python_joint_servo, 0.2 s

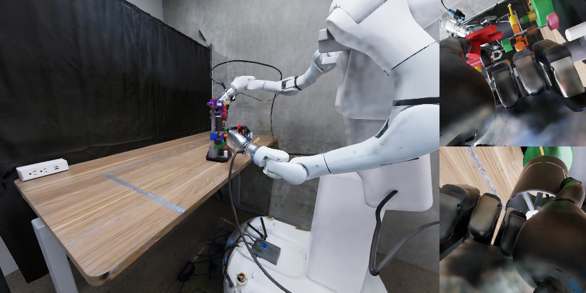R joints -5 -53 -50 -95 -23 20 46, 591 -110 200, -3 4 -100, -82 -57 0, 81, tips -34 -117 246, -33 -217 245, -5 -143 145, 21 -137 143, 37 -147 131. L joints 95 7 3 -102 -7 -38 -18, 351 81 186, 26 -93 26, 95 19 -26, 12, tips -39 156 227, -40 181 227, -20 155 132, 0 156 130, 15 166 116. Camera 20 779 294, 52 -82 -26, -84 -54 0
right.servo_j([-0.094, -0.921, -0.876, -1.665, -0.404, 0.350, 0.802])
right.gripper.move(0.081)
right.move_thumb(-0.034, -0.117, 0.246)
right.move_index(-0.033, -0.217, 0.245)
right.move_middle(-0.005, -0.143, 0.145)
right.move_ring(0.021, -0.137, 0.143)
right.move_little(0.037, -0.147, 0.131)
left.servo_j([1.654, 0.119, 0.044, -1.781, -0.115, -0.664, -0.311])
left.gripper.move(0.012)
left.move_thumb(-0.039, 0.156, 0.227)
left.move_index(-0.040, 0.181, 0.227)
left.move_middle(-0.020, 0.155, 0.132)
left.move_ring(0.000, 0.156, 0.130)
left.move_little(0.015, 0.166, 0.116)

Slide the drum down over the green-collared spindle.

right.gripper.move(0.038)
right.move_index(-0.033, -0.216, 0.246)
right.move_middle(-0.005, -0.142, 0.145)
right.move_ring(0.021, -0.138, 0.143)
left.gripper.move(0.000)
